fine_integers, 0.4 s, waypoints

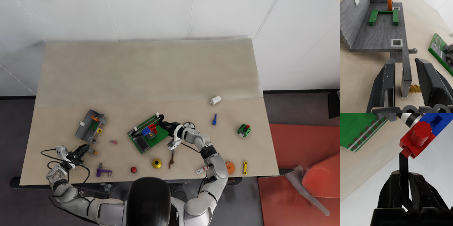R 380 6 107, 47 81 -35, -45 56 70, 10. L 272 349 49, 83 -48 -28, -26 -77 58, 22. Camera 26 -43 1092, 38 1 -92, 4 -100 1
38005,626,10689,-2173,21327,12086,972,27189,34861,4882,20817,1230,13086,2229

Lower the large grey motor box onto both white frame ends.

38031,638,10701,-2173,21309,12088,0,27816,34206,4432,20864,1164,12947,2213
